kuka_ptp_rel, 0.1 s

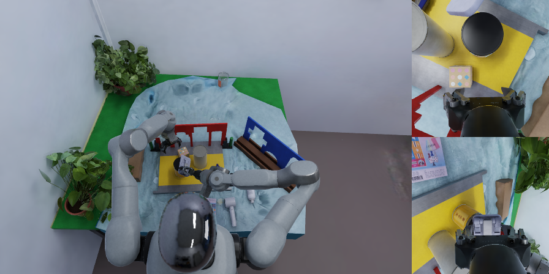R joints 19 53 -83 120 -30 -21 -28, 437 79 194, 46 62 -64, 2 71 70, 67. L joints -37 -79 126 -57 -32 -31 47, 611 171 105, -1 -2 -100, -51 86 -1, 87. Camera -132 -40 1397, 55 1 -84, 2 -100 1

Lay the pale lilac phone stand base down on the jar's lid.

R: PTP_REL {A1 1.67, A2 3.31, A3 -0.02, A4 -1.38, A5 0.31, A6 0.21, A7 -4.48}
R: GRIP(26.8)
L: PTP_REL {A1 -0.33, A2 0.37, A3 0.04, A4 -0.43, A5 0.28, A6 0.04, A7 -0.34}
L: GRIP(87.5)
